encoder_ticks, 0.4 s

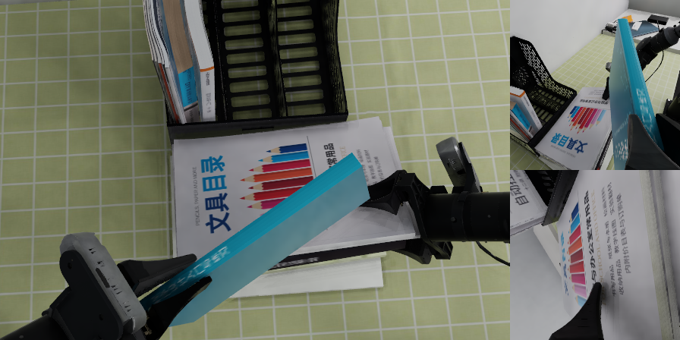R joints -7 86 -31 70 61 -22, 236 -149 115, 18 81 -56, -48 -43 -77, 76. L joints -56 48 -65 -6 47 5, 133 67 389, 45 -79 -43, -87 -50 1, 16. Camera 16 18 1071, 29 -2 -96, -8 -100 0
1963,3025,1699,2845,2740,1801,76,1407,2600,1306,1974,2579,2106,16

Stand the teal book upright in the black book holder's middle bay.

1964,3030,1703,2847,2723,1783,46,1272,2696,1235,2482,2561,1604,0
